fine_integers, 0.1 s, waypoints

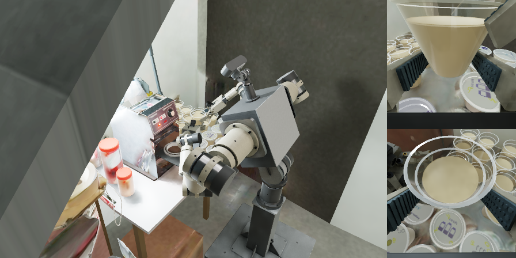R 415 -138 204, 62 36 -70, 51 -86 0, 74. L 429 -126 165, 29 -93 -24, -95 -31 3, 60. Camera -393 1072 1117, 48 -67 -56, -81 -58 0
41529,-13840,20426,-26266,-7146,-11049,7368,42900,-12614,16536,16475,-11695,12572,6049

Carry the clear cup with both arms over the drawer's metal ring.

40761,-14142,20626,-25345,-6893,-12513,7534,42783,-12452,16736,16490,-11742,12552,5007
